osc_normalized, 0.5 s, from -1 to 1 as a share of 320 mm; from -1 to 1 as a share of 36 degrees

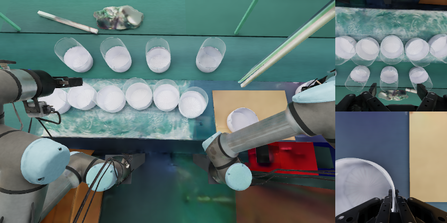R 449 -826 63, 0 0 -100, 0 100 0, 7. L 368 368 429, 48 0 -88, 0 100 0, 88. Camera 140 8 910, 23 0 -97, 0 -100 0

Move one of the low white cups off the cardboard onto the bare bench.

[-0.001, 0.001, -0.001, 0.000, 0.000, 0.000, 0.01, 0.000, 0.000, 0.000, 0.000, 0.000, 0.000, -1.00]
